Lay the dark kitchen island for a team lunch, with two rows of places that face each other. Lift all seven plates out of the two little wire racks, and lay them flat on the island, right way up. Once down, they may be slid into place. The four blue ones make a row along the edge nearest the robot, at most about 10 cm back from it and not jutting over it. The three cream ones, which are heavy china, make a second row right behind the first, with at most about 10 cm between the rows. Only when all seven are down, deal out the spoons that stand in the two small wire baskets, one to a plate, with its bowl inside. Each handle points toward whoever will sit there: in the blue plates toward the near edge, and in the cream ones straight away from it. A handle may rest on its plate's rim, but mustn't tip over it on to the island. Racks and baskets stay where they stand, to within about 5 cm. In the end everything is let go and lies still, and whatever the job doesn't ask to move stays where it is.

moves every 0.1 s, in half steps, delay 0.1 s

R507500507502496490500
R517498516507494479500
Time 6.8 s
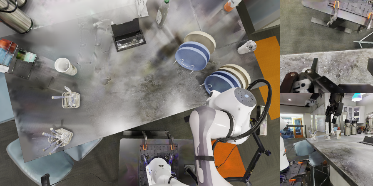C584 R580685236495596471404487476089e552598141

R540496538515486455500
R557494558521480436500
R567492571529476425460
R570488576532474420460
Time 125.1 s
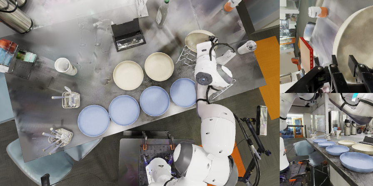C584 R611689353539549578478587456028e564628201

R520516554
R512506541
R507502531
R503500522
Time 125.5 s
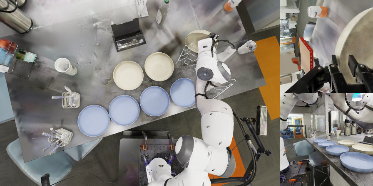C584 R614692359538548579478588457028e568635205

R500498516
R500500512
R498500510
R497500509
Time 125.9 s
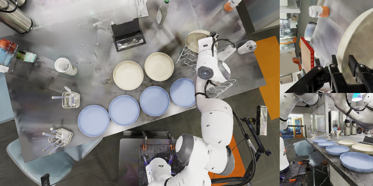C584 R614692360539548579478588458028e568637206

R497502509
R497502507500502498472
R497502505500502498472
R498500502500500498475
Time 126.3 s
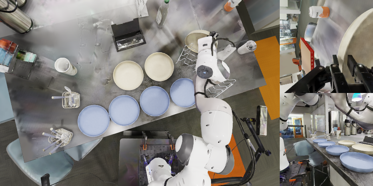C584 R614692361539548579478588457019e568637206

R498500502500500500486
R496502501500500500493
R496502499498500500493
R496502499498500500493
R496502499
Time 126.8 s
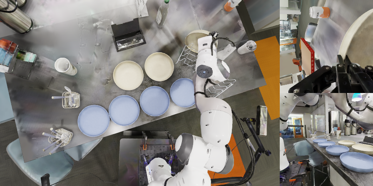C584 R615692362540548578479588458007e568638207

R496502499
R496502499
R496502499
R496502499
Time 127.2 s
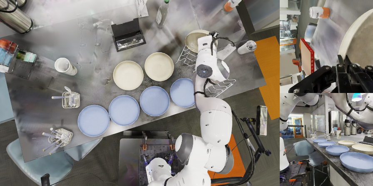C584 R615692362540548578478588457007e568638207

R498502498
R497502496
R499502496
R499502496
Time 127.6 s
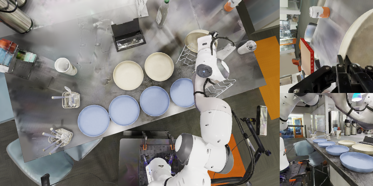C584 R614692362540548578479588457007e568638207

R499502496
R499502496
R501502496
R501502496
R501502496
R501502496
R501502496
R501502496
R500500498502500500493
R498498498506500497493
R494486499509500495493
R490476502515500494493
